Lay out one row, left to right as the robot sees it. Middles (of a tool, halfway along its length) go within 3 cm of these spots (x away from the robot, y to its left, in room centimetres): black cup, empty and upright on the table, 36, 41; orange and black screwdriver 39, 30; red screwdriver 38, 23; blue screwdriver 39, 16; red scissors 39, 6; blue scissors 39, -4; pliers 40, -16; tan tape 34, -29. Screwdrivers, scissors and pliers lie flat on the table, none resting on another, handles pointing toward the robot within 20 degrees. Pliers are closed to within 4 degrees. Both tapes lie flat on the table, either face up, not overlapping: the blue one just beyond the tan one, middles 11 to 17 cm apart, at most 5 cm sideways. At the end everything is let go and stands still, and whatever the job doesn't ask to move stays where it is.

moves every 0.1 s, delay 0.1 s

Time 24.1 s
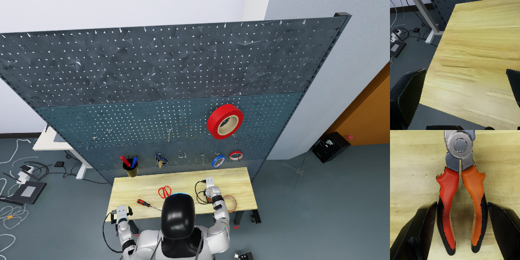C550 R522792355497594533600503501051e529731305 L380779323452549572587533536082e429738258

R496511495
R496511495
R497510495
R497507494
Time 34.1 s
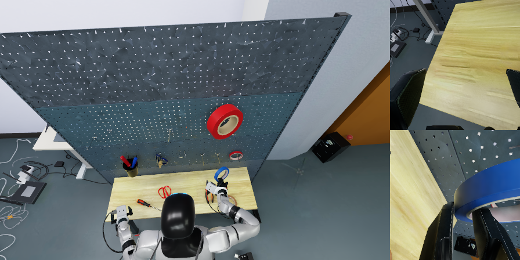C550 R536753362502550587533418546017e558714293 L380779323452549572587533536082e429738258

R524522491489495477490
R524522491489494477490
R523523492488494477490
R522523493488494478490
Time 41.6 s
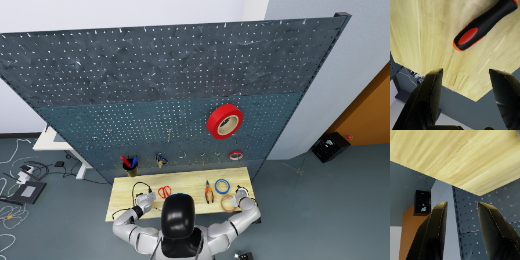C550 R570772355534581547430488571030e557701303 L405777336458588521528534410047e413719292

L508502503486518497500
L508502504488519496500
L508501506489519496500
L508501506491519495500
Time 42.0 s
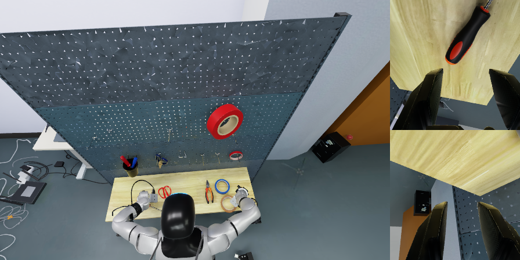C550 R570772355534581547430488571030e557701303 L409779337467594513508516402047e412715295

L507501506491519494500
L507501506492518493500
L507500506494517493500
L504499505496512494500
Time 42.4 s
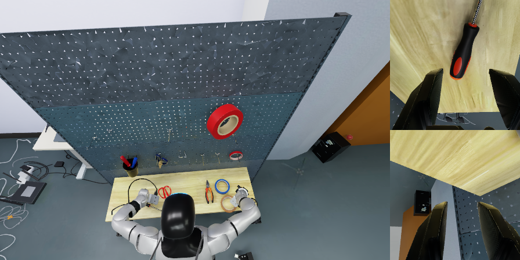C550 R570772355534581547430488571030e557701303 L413781338478597508485505401047e412714296

L504499505497512494500
L504499506497513494500
L503499505497511495500
L503498506498508496500
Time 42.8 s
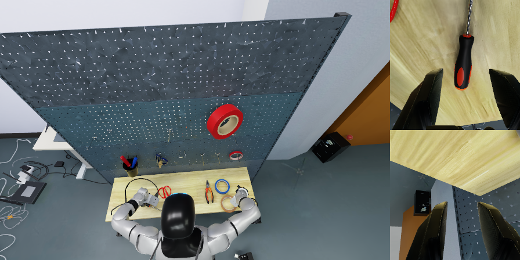C550 R570772355534581547430488571030e557701303 L415783338486599505469501405047e412713297

L503498506499507496500
L502497506500504497500
L500497506
L499496507
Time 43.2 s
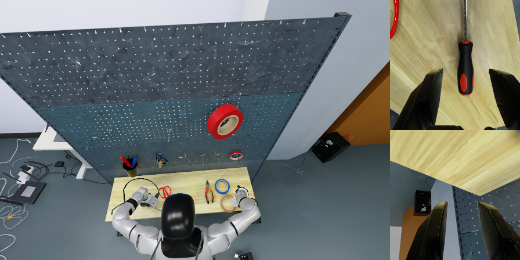C550 R570772355534581547430488571030e557701303 L416783338491600503461499408047e413713297

L499496507
L499496507
L499496508
L499497506
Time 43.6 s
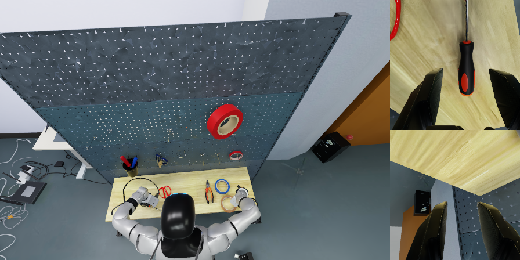C550 R570772355534581547430488571030e557701303 L416783339491600503461499408047e413713298

L500498503
L500499502
hold
hold
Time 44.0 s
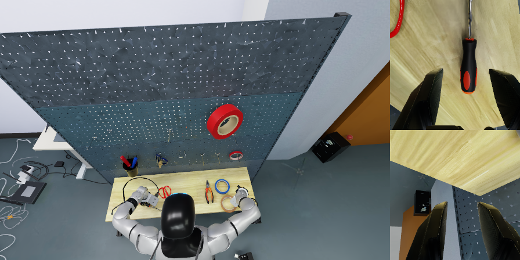C550 R570772355534581547430488571030e557701303 L416782340491600504462500408047e413713298

hold
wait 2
L499511497500498500500
L497520495500497500500
L495519494500497501500
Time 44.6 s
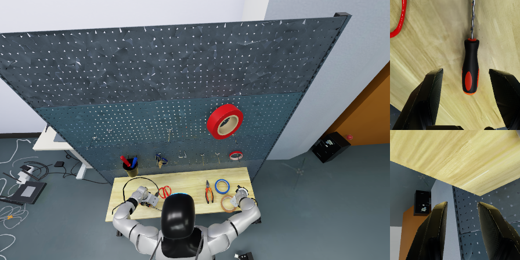C550 R570772355534581547430488571030e557701303 L416783340491600505463501407047e413713298

L492518495500498502500
L493517496
L495518496
L493515495
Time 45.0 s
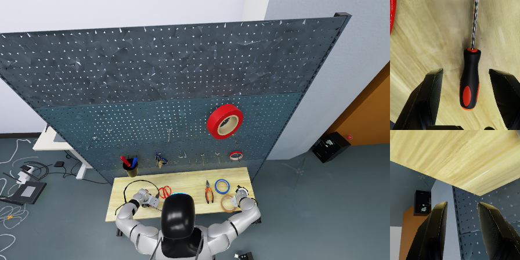C550 R570772355534581547430488571030e557701303 L416790339492600505466502406047e415717299

L493513495499500502500
L494511495
L495510496
L495511495
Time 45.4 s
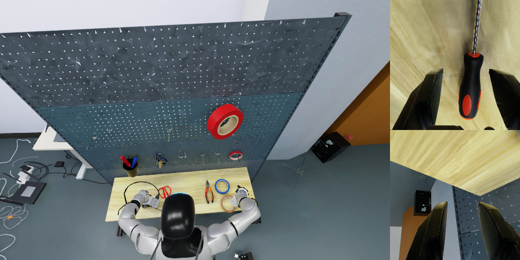C550 R570772355534581547430488571030e557701303 L416794339492600506467503406047e417720299

L495511495
L494508495
L495505495498501502460
L496503495498501502460
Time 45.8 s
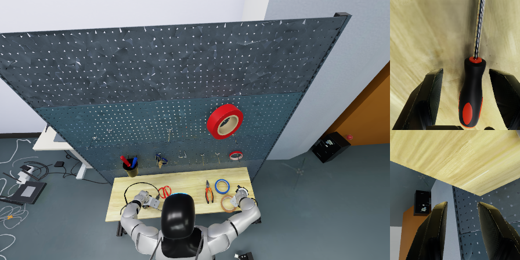C550 R570772355534581547430488571030e557701303 L415796339492600506467503406040e419721300

L497502495498501502468
L498502496498501502483
L497502496499501502483
L497502496499501501483
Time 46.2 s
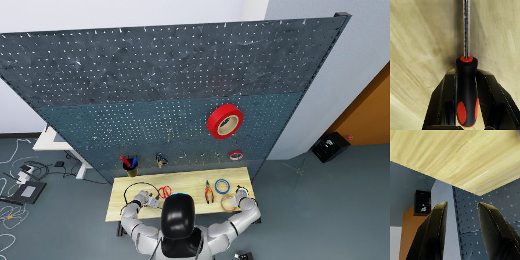C550 R570772355534581547430488571030e557701303 L415796339492600505467502406018e419721300

L498502497
L497502496
L498502496
L499501497
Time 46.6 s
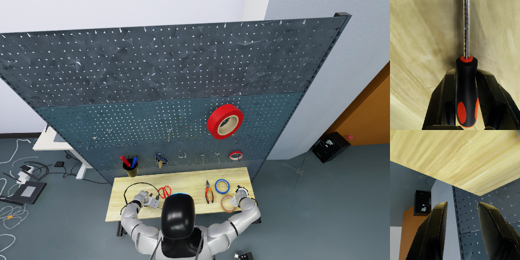C550 R570772355534581547430488571030e557701303 L415796339492600506466502406018e419721300

L499501497
L498502497
L498501497
L499501497
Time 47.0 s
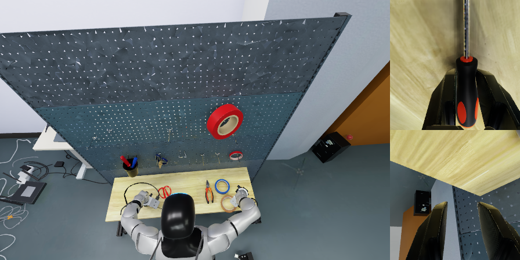C550 R570772355534581547430488571030e557701303 L415796339492600506465503406018e419721300

L499501497
L499501498
L499501498
L499501498
L499501498
L499489498
L499476498
L503470501501494496490
L507468511506489492490
L508478512507483489490
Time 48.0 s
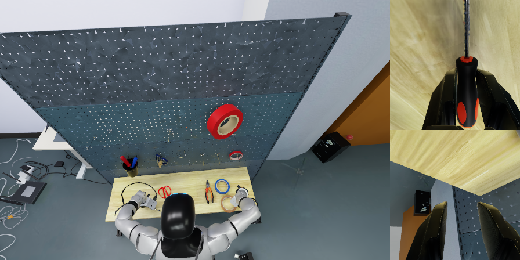C550 R570772355534581547430488571030e557701303 L411790336489599502469499405018e415717297

L507486512508481488490
L505491514508479487490
L503491515508479487490
L502490516508478487490
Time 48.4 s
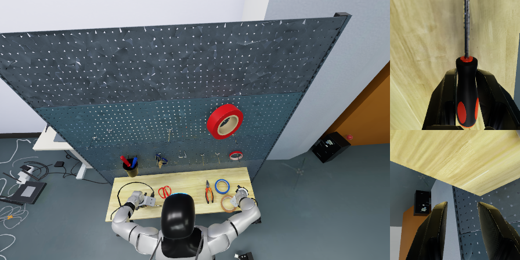C550 R570772355534581547430488571030e557701303 L411788335500600505491505401018e412716294

L501490515507478488490
L500490516507477489490
L500490516507477489490
L500490515506477489490
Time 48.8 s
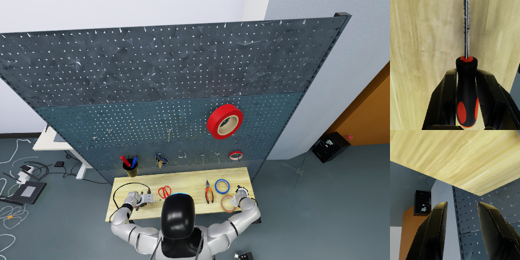C550 R570772355534581547430488571030e557701303 L410787336509599510517508402018e412716293

L500490516506477489490
L499490516505477490490
L500491515505476490490
L500490515505476491490
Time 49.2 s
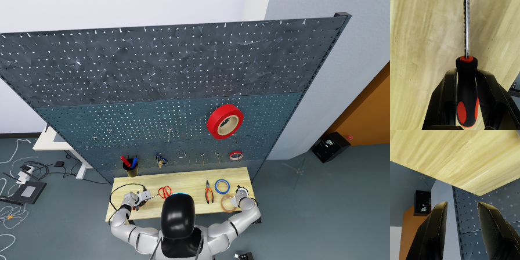C550 R570772355534581547430488571030e557701303 L409787336515598514543507410018e412717292

L499490515505476491490
L500490515505476492490
L500490515504476493490
L499490514504476494490
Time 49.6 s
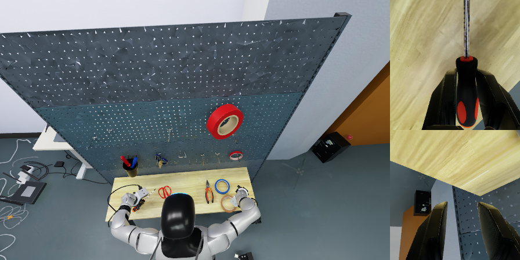C550 R570772355534581547430488571030e557701303 L407787337517597520567504426018e412718291

L499490514504476494490
L499491514504476495490
L499490515505476496490
L499490514505476496490
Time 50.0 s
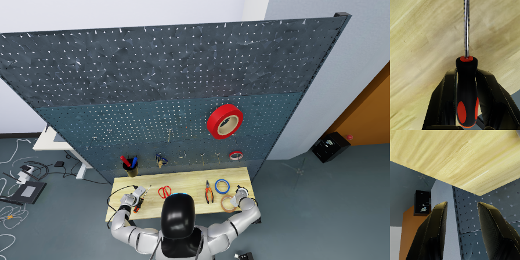C550 R570772355534581547430488571030e557701303 L406786337514596525585501448018e412719290

L499490513505476497490
L499489514506476497490
L499489514506477498490
L498488515507477498490
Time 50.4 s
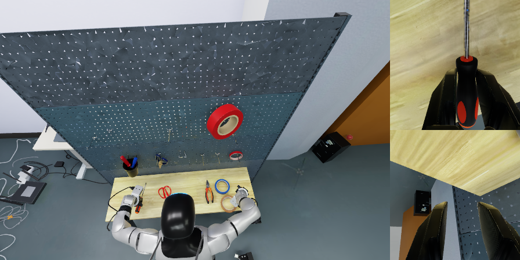C550 R570772355534581547430488571030e557701303 L405786338508595529596501471018e412720289

L498488515507477498490
L498499513507481499490
L500510513506486499490
L499507512506492499490
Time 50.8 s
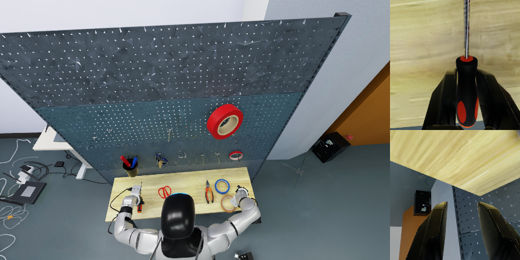C550 R570772355534581547430488571030e557701303 L404786338500594533600501497018e413723288

L498507511505497500490
L496506512505499501490
L499509511504500501490
L499508510504500501490
